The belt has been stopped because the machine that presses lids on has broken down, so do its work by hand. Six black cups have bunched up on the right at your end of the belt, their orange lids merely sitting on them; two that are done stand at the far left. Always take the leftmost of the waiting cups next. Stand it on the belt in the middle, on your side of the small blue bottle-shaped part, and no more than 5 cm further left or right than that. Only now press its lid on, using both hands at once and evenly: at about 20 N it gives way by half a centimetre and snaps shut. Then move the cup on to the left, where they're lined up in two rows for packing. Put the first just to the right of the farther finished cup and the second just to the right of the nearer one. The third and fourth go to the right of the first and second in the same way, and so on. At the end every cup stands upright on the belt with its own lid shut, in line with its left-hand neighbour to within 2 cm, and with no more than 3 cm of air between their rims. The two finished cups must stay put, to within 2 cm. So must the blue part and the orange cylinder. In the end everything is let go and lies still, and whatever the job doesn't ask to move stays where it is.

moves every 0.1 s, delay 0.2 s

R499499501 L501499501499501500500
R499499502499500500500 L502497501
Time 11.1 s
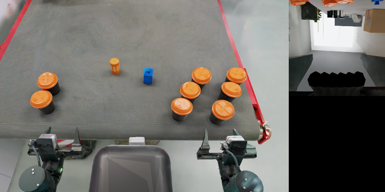C557 R564649317501504600400504501088 L435654321503507600400500503088

R497498510496500502500 L508488505495504502500
R495494516495500503500 L513481510491507504500
R490494526494500504500 L519477522487511506500
R486496534492501504500 L524478531484513506500
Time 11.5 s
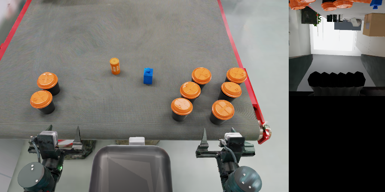C557 R563650319500510600400503500088 L437652322506512599400499506088

R481503541492501503500 L530484541484515507500
R479509544492502503500 L533491548484516507500
R475518543493502502500 L536504553483516507500
R472523541494502501500 L539512555484516506500
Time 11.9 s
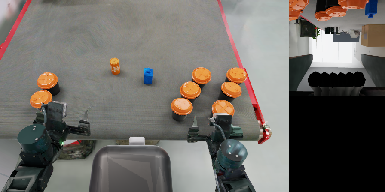C557 R556653333499525597400501499088 L446644336520533592403495523088

R476520530496501500500 L540524553485515505500
R482514521498501501500 L540530550487515505500
R491506511 L540538544488514505500
R497502505 L540543541488513504500
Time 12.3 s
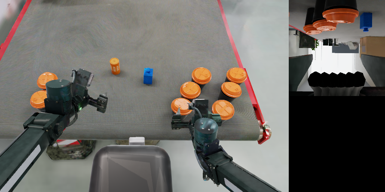C557 R546663346500535594400501499088 L460649358533554578409495542088

R499498503 L537547535489512504500
R499498502 L535549529490512503500
R499498502 L528541519492509502500
R499499501 L521532512494507501500
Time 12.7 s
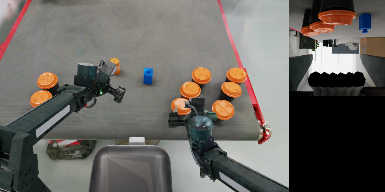C557 R545664347500536593400501499088 L474666374540567563417497556088

L511517506497504501500
L505509502498503500500
L503504501
L502505500
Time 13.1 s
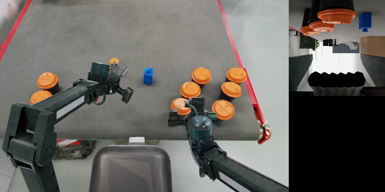C557 R544664348500535594400500500088 L480675378543571556421499561088

L502506499
L502506499
L501504499
hold
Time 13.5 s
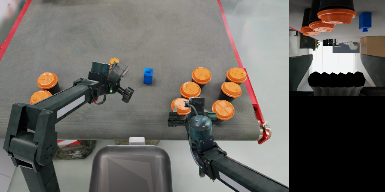C557 R544664348500535594400500500088 L481676379543571555422500562088

hold
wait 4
R501502502502504500500
R501504505503508501500
R499522506504508502500
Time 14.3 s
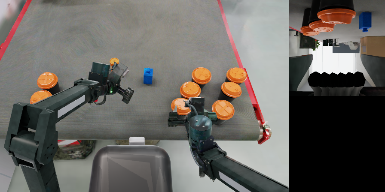C557 R544664348501535594400500501088 L481676378544572554422500563088

R496540506504506502500
R496557504502502501500
R497562504
R501556511501499500500
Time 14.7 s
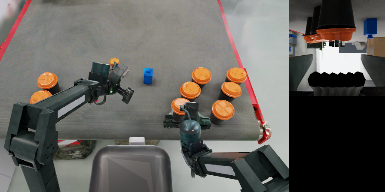C557 R543677350508533594400500508088 L481676378544572554422500563088

R503546519499499500500
R504530528
R504523529498498499500
R504513523498499499500
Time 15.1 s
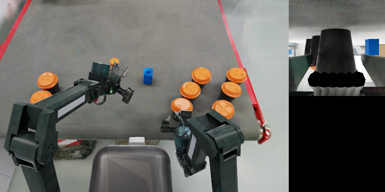C557 R543699356508534594400500509088 L481676378544572554422500563088

R504511515498500499500
R503509505
R502507500
R501506498
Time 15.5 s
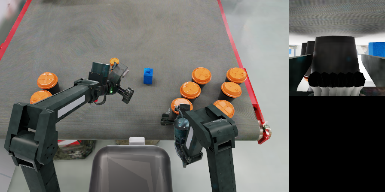C557 R544702365509533594400499510088 L481676378544572554422500563088

R501506497
R501506496
R502506496
R501504498
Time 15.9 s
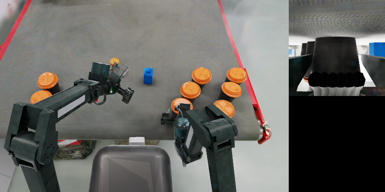C557 R544702366509533594400499510088 L481676378544572554422500563088

R501503499
hold
hold
hold
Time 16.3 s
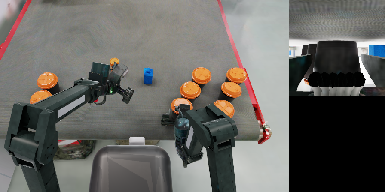C557 R545703365509535593400500509088 L481676378544572554422500563088

hold
R500500500500500500468
R500500500500500500468
R500500500500500500482
R500500500500500500490
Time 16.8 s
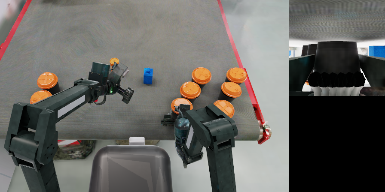C557 R545704365509535593400500509071 L481676378544572554422500563088

R500500500500500500490
R500500500500500500490
R500501499
hold
R498496499499499499490
R497490499
R482486504499492499490
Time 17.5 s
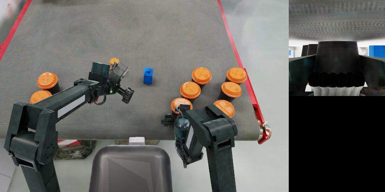C557 R545704365508535593400500509067 L481676378544572554422500563088

R467485509500486500490
R446491513500477501490
R433496516500473500490
R430499517500472500490
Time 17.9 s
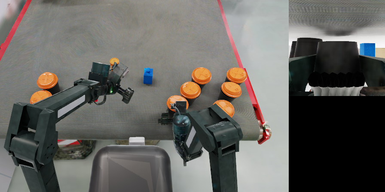C557 R537700367498537593400501497067 L481676378544572554422500563088

R433501515500473500490
R453504512501481501490
R470506509502488501490
R487510504502495501490
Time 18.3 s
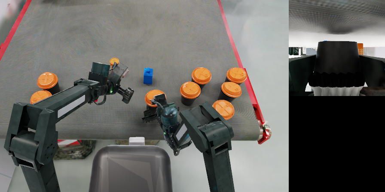C557 R512699373467536587407500464067 L481676378544572554422500563088

R495510502502499501490
R497504501
R498502501500500500490
R498502500
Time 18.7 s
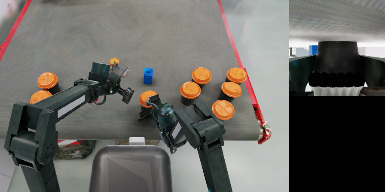C557 R508703374461535585409500458067 L481676378544572554422500563088

R498502499
R499502499
R499502499
R499502499
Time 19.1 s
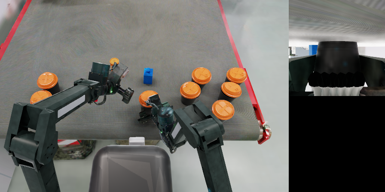C557 R508703375461534585409500458067 L481676378544572554422501563088

R498502499
R499501499
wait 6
R499501499500500500521
R499501499500500500521
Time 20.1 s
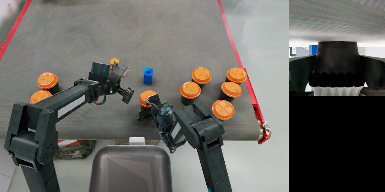C557 R508703375461535585409501459067 L481676378544572554422501563088

R499499501501500500514
R501495504
R501495504
R501496503
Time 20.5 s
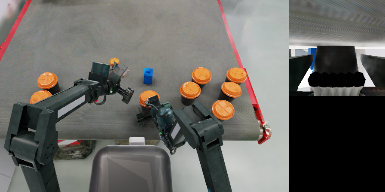C557 R507705374461537584409501458087 L481676378544572554422501563088

R501497502
R503495497 L505501502501499500500
R505492492502500501500 L511502503501498500500
R510486479 L526504503
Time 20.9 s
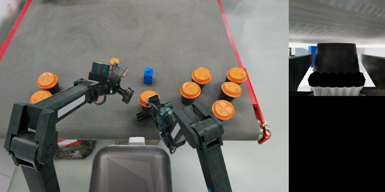C557 R507704374461536585409501458087 L481676378544572554422500563088

R514481469 L538504502
R511480473500500500500 L530502501500500500500
R508481482498500499500 L516500501
R503468491497500499500 L502499503
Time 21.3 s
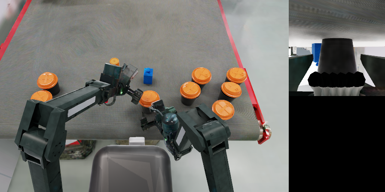C557 R512700365461535585409500458087 L492678378544572554423500563088

R501455494497499499500
R501457499494496497500
R502471501489493495500
R513491513479488490500
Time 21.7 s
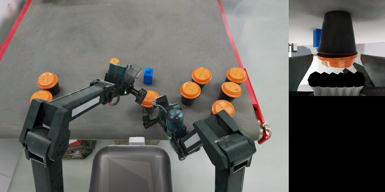C557 R513685362461536585409500458087 L494678379544571554422500563088

R521503524472484486500
R524506528473485485500 L500499500
R520506525477486486500
R511508515487492491500 L501502501501500500500
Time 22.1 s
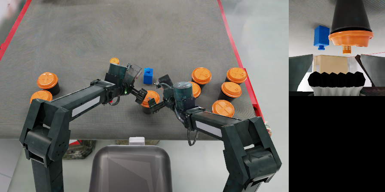C557 R519677373456558569416500446087 L494678379544572554422500562088

R505508507496497496500 L501505502
R499514501 L500512502
R499515501 L500518500
R501516496498499499500 L497518497499500502500
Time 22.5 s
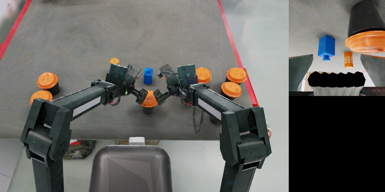C557 R523680379458571556420500440087 L495680379544571555422500563088

R503515492495500498500 L494516494497500503500
R507523485491500495500 L488525486493500507500
R511535478487501492500 L483538478488500510500
R513541474485501491500 L480544474486500512500
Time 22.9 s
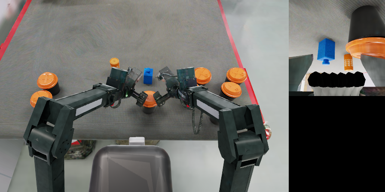C557 R523684379457571556421500439087 L495684379544571555422500562088

R516546471483502490500 L478549471484500514500
R514543472484502491500 L479545473486500513500
R514541474485502491500 L480544474486500512500
R514540474485502490500 L480544474486500512500
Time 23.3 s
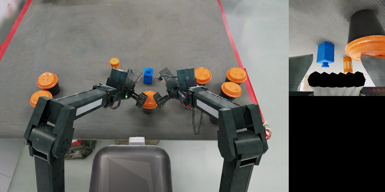C557 R523685379457572555421499439087 L494685378543573553422501563088

R514540474485502490500 L480543474486500513500
R514540474485502490500 L480543474487500513500
R514540474486502490500 L479543474487500513500
R514540473486502490500 L480543474487499513500
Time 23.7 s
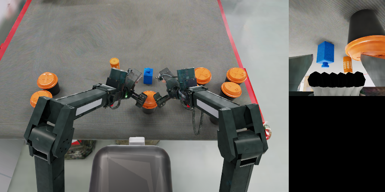C557 R523685379457572554421499439087 L494685378544573553422501563088

R514540474486502490500 L480543474487499513500
R514540473485502490500 L479543474487499513500
R514540473485502490500 L479543474486499513500
R507522484491501494500 L488524485492500508500
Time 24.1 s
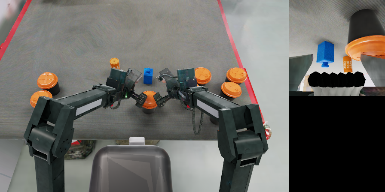C557 R523685379457572555421499439087 L494685378544572553422501563088

R500504495497501499500 L497504497499500502500
R500490499499502500500 L499492502502499500500
R500475504502503500500 L501480506504497498500
R509472505507511503500 L506476498512491493500
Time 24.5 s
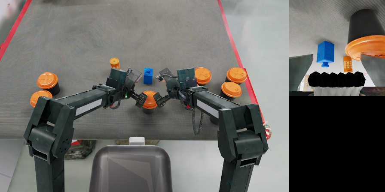C557 R523685379457572555421499439087 L494685378544572553422501563088

R516473505511519505500 L511474489519486488500
R530485499514531507500 L518483471525481484500
R539489495517539507500 L520486459528477482500
R543489493520542506500 L517502464524482485500
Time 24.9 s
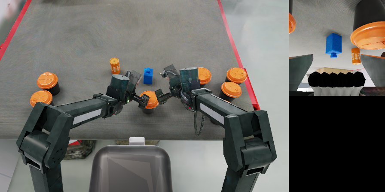C557 R528678379465566567412501453087 L496680374541560568415498553088

R544487492521543505500 L512515475518488489500
R542488490520541502500 L503534489509493495500
R540490488519539500500 L501541496504498498500
R527494491513527499500 L498529500501499499500
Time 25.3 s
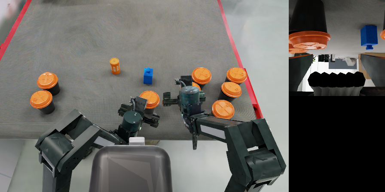C557 R544678374503548588400502502087 L504687360534536587407499537088

R516499494507517499500 L498515500
R507499498503508499500 L499502502
R503499498501504500500
R501497499 L498498500
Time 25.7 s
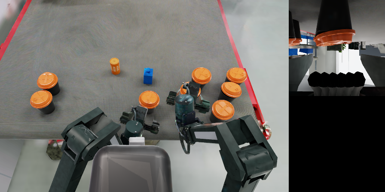C557 R553677371531536588405501532087 L504698359533536587407499536088

R500498499 L499498500
R501498499
R501498500
R500498500
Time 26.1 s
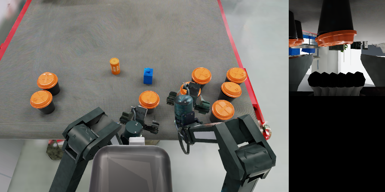C557 R553677371532535588406501534087 L504698359533535588407499536088

hold
hold
hold
hold
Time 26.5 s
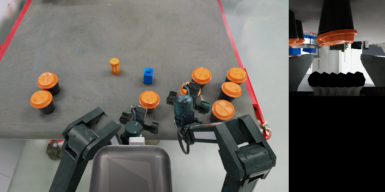C557 R553677371533535588406501535087 L504698359533535588407499536088

R500503501502500500500 L501502502499500501500
R500506502503499500500 L503504503
R500528503 L507510513499501502500
R500546504 L509515521
R504554510499498500500 L510517526
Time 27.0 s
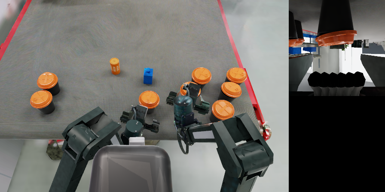C557 R553679371533533588406499535087 L505698361533534588407500535088

R506550518499498500500 L512517528
R510535527 L509513521
R511524529498498499500 L505510513499501501500
R510512525499499500500 L503506506
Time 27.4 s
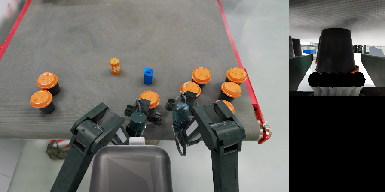C557 R555698376533535588406500535087 L508702372533534588406499535088

R508511518499499500500 L502505501
R504510508 L501504499
R502507502499500499500 L501504499
R500505500 L501504499
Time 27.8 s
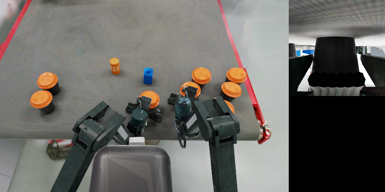C557 R558702386533534588406500535087 L509703374533534588406500535088

R500504499 L500504499
R500504498 L500502499
R500504498
R500504499
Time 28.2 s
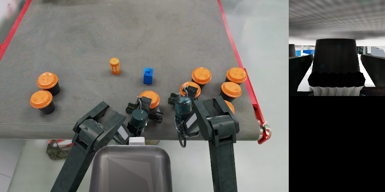C557 R559703386533534588406500535087 L509704374533535588407499536088

R500502499
hold
hold
hold
